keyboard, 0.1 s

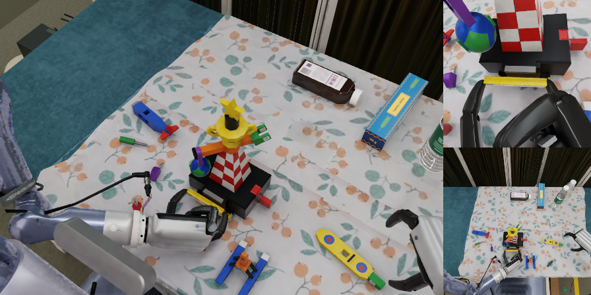R 258 653 265, -59 76 28, 8 -29 95, 77, tips -36 47 130, -36 140 138, -33 84 80, -50 84 71, -68 90 65. L -32 777 408, 26 66 71, 87 17 -47, 80, tips 46 43 130, 49 138 139, 39 83 80, 54 84 68, 70 91 59. Camera 822, 0 82 57, 100 0 0

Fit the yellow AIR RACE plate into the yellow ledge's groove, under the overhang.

R> z6 L> a1 s1 x45
